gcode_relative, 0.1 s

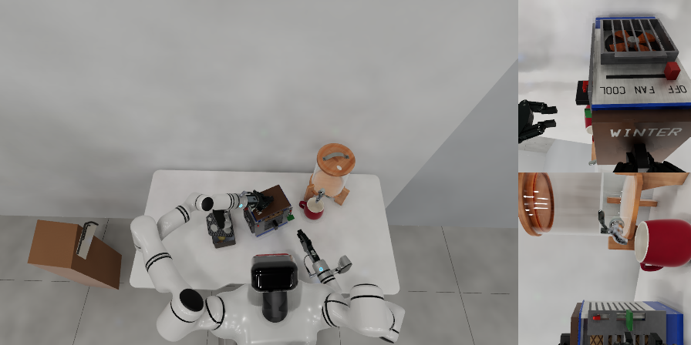R 334 -142 119, 91 40 -11, -10 -5 -99, 25. L 445 -4 231, 31 -71 -64, 92 40 0, 14. Camera -93 44 1396, 50 -1 -87, -3 -100 0

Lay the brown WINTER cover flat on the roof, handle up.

T1 G91 G1 X0.0 Y0.0 Z0.0 A0.0 B0.0 C0.0 S25.7
T2 G91 G1 X0.2 Y-0.2 Z0.4 A0.0 B0.0 C0.0 S28.0
